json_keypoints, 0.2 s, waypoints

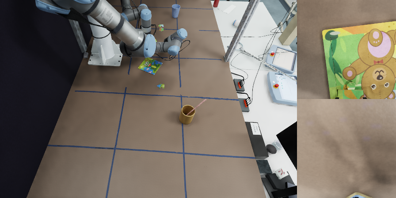R 432 93 19, -53 40 -75, -60 -80 0, 0. L 319 85 17, 0 0 -100, 99 15 0, 39. Camera 408 -1134 1004, -3 57 -82, 100 5 0
{"right": {"points": [495.0, 44.6, 109.3, 438.0, 100.8, 19.3, 425.9, 84.7, 19.2]}, "left": {"points": [319.7, 84.7, 136.7, 348.6, 89.1, 16.6, 290.3, 80.2, 16.7]}}

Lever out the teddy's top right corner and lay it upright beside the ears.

{"right": {"points": [494.2, 41.2, 105.6, 438.3, 97.2, 14.9, 425.8, 81.0, 14.9]}, "left": {"points": [319.8, 84.4, 167.4, 329.6, 85.9, 47.4, 309.9, 82.8, 47.4]}}
